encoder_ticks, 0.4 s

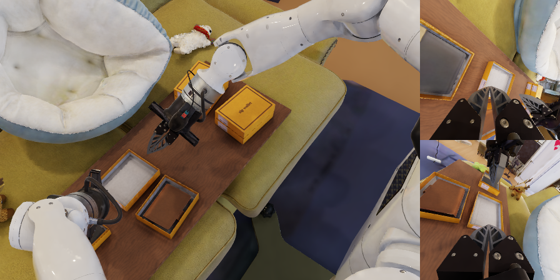R joints -9 -60 -35 -61 46 -25 24, 559 -10 86, 26 75 -61, 88 8 47, 0. L joints 31 -43 -16 -68 -149 40 34, 557 159 93, 30 -52 -80, 35 -72 60, 0. Camera 114 362 974, 32 -45 -83, -81 -59 0
1945,1363,1649,1355,2574,1762,2316,0,2398,1556,1868,1270,358,2505,2430,0

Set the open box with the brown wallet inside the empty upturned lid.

1984,1462,1634,1143,2499,1847,2221,0,2458,1693,1870,1058,396,2433,2384,0
